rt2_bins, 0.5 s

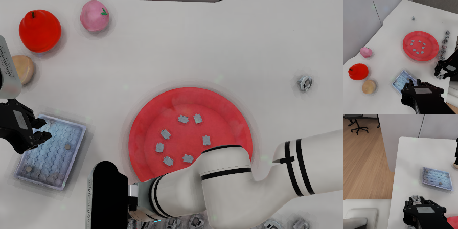R 206 161 60, 0 56 -83, 100 6 4, 31. L 323 254 152, 17 -33 -93, -88 -47 0, 19. Camera 109 38 780, 36 1 -93, 2 -100 0

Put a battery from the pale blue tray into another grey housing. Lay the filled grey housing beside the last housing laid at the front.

0 121 132 111 110 131 142 179 120 148 120 127 128 150 174
